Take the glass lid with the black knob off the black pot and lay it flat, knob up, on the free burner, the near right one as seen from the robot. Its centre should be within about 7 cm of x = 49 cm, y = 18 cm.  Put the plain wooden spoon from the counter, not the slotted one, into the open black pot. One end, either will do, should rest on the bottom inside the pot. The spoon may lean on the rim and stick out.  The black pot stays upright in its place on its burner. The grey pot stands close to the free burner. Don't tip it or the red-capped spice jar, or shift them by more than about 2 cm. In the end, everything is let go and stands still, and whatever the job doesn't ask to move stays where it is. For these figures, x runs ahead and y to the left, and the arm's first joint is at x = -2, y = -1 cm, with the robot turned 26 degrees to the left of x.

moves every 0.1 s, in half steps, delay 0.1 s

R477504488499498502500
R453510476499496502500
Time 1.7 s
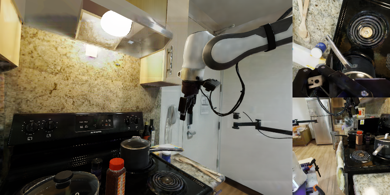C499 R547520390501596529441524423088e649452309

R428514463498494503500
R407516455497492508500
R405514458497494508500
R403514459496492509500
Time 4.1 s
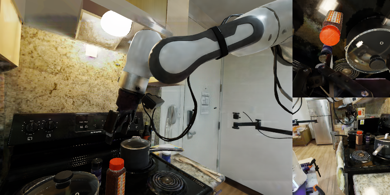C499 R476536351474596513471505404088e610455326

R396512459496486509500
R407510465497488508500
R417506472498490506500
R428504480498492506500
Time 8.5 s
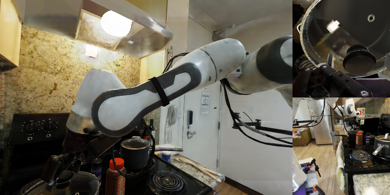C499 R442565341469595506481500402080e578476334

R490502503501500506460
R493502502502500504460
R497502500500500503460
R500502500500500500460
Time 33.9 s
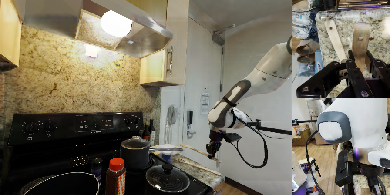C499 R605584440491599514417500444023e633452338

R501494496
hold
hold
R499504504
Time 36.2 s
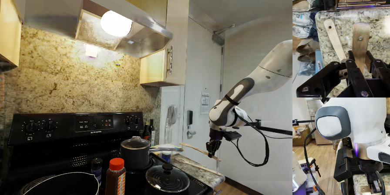C499 R603579439492599515417501444023e636451333

R466350451
R465342440
R457350427
R450362419
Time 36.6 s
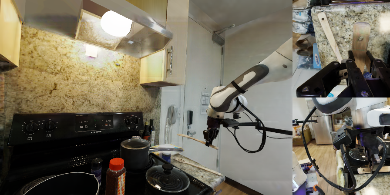C499 R597561435491599514417500444023e642451323

R438384408
R427402403
R428430405
R433452412
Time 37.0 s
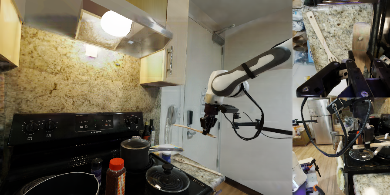C499 R586543423490598515417500444023e648452311

R438466418
R460482439
R459488438
R452494433
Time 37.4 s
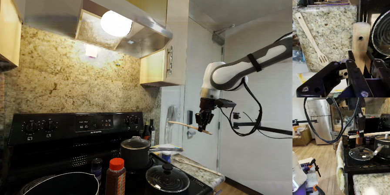C499 R576537414491598516417501444023e650453306

R442496423
R453496431
R453498429
R450498426495498504490
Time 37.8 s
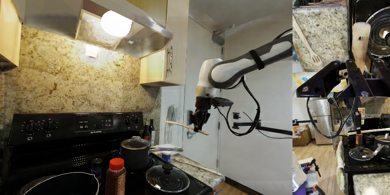C499 R567536406492598517417502444023e650453305

R443498419495498504490
R455500430495498504490
R456498428
R453498426
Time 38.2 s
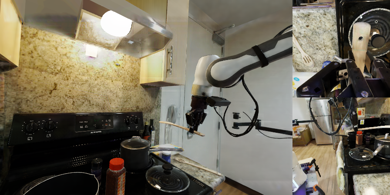C499 R559536398491598517418502443023e650453305

R444498420
R455496433
R452496433
R448494432494502501490
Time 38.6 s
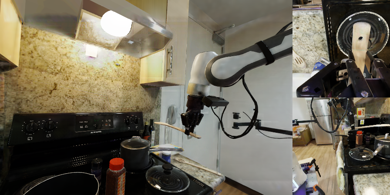C499 R550536388490598517418502443023e650453304

R440494426494502501490
R450496439493500500490
R446496438493500500490
R444498437493500500490
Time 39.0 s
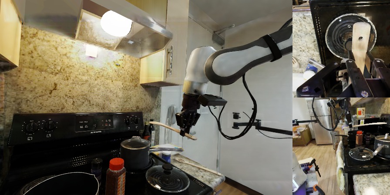C499 R542535380490598518418502443023e648453304

R435498430493500500490
R446498441491500499490
R446498438491500499490
R442498438490500497490
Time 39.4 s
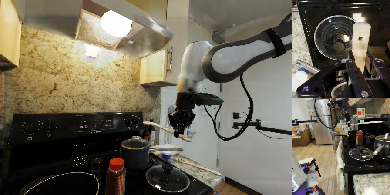C499 R533535372490598518418502443023e646452305

R435498430490498497490
R446500441490498497490
R446500438488496493490
R443498436484494491490
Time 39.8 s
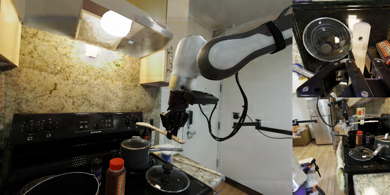C499 R525534364490598517418502442023e641451308

R434498427483492490490
R445498440484494491490
R443500439484492488490
R440498436482490487490
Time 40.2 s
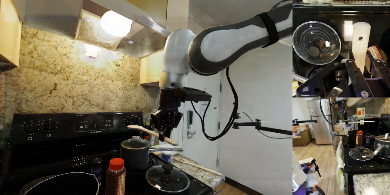C499 R518534356493599513420502440023e635451311

R431496428481488486490
R444498442484490488490
R442498440482490487490
R440498439482488484490
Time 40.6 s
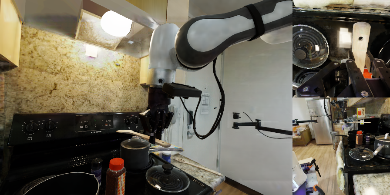C499 R509533348498600507424503435023e627451316

R432496431479486482490
R444496444483488485490
R440498444483488485490
R438498442483486483490
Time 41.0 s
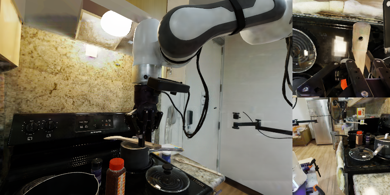C499 R501533339503600500428502431023e617453322

R431496435481484481490
R443496449486486485490
R439506451486488485490
R436514451486486485490
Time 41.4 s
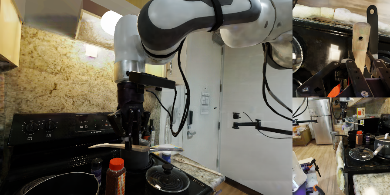C499 R492533330511599493433502425023e604458328

R430520444485484484490
R441518455488488486490
R444534462488490486490
R448550470486488485490
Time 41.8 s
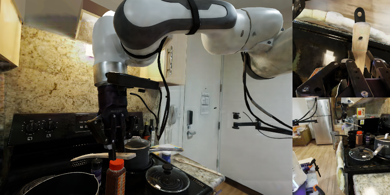C499 R483537323517598489438502421023e591465332

R445562470486488485490
R456548478488490489490
R463558486490490490490
R472562494491490491490
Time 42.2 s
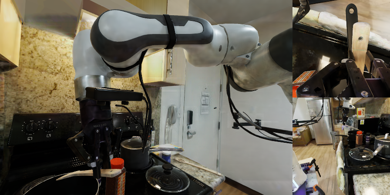C499 R477546321522596485440501420023e582473334

R477564498492490494490
R484550498494490495490
R486544502495490496490
R486536502497492500490
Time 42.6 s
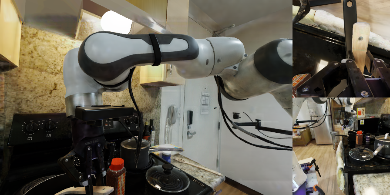C499 R474556320526595483442501419023e576479336

R488532503497492500490
R486528502498492503490
R486526502498492503490
R487518501499492504490
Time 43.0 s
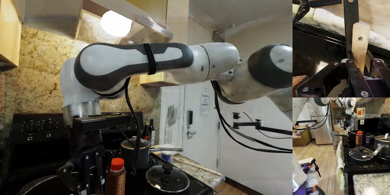C499 R474561321528594482442502419023e574482337

R489516502499494504490
R489516502499494504490
R489518502499494504490
R489520502499492504490
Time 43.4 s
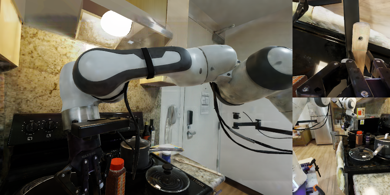C499 R473563321527594482442501419023e573483337

R492518501499492504490
R493512500499492504490
R494506501498494503490
R496504499499494504490
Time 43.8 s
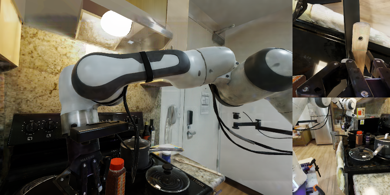C499 R472565321527595482442501419023e572484337

R496502499499494504490
R497502498499494502490
hold
hold
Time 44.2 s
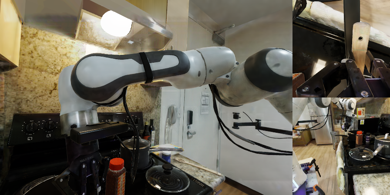C499 R472566322526595483444500417023e572484337

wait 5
R501496498
hold
hold
hold
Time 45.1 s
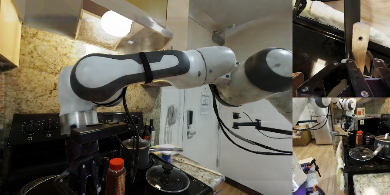C499 R472566321526595483445500417023e572484336

hold
hold
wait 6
R503500500500500500521
R502500501500500500521
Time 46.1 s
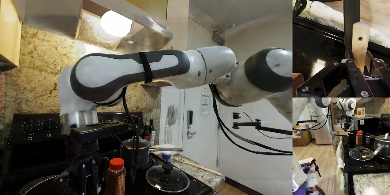C499 R472566321526595482445500417023e572484336

R502500501500500500521
R502500501500500500513
hold
hold
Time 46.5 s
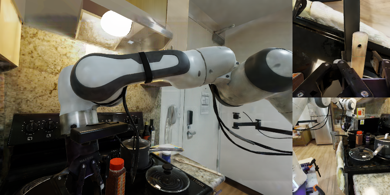C499 R472566321526595482445500417044e572484336

hold
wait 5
R503482500502500501509
R504466498502500501509
R505440496506500509540
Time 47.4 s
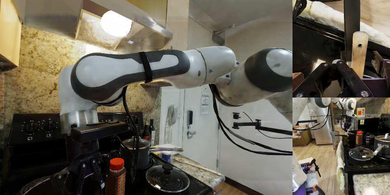C499 R472565322526595482444500417050e573483336

R505422496511500515535
R506410495517500525532
R509406494522500531523
R509408494526502536514
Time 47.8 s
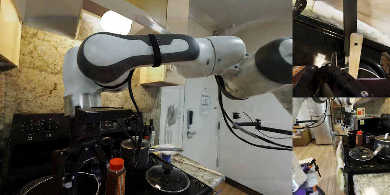C499 R471553321520597486445499416079e578477334

R513412499529504538505
R515416503529504536500
R515420506528504533500
R510450507522504524500
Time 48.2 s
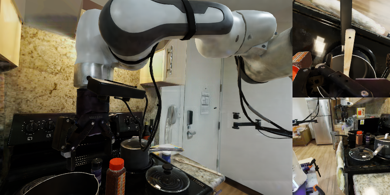C499 R472538320503600496446498416088e590466330

R504478508515504516500
R496502509510502510500
R490514510507502508500
R486514509505502506500
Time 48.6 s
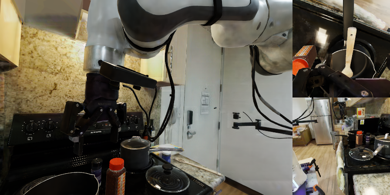C499 R475532320497600501445500416088e597461327

R485510507505502506500
R487504501504502505500
R490500497
R494498498
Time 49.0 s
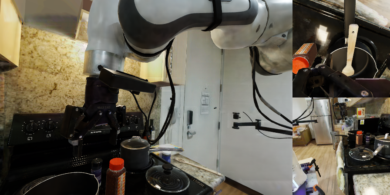C499 R474533321495600503445500417088e597461327

R496500499
hold
hold
hold
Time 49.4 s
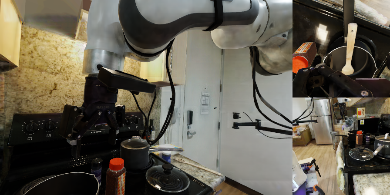C499 R473533321494600504445500417088e597461327

hold
hold
hold
hold
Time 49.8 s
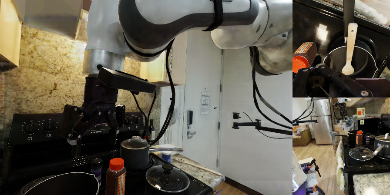C499 R473533321494600504444500417088e597461327

hold
hold
hold
hold
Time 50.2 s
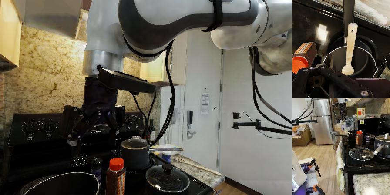C499 R473533321495600504444500417088e597461327

hold
hold
hold
hold
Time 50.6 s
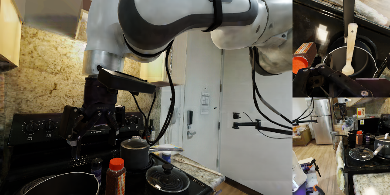C499 R473533321495600504444500417088e597461327

done
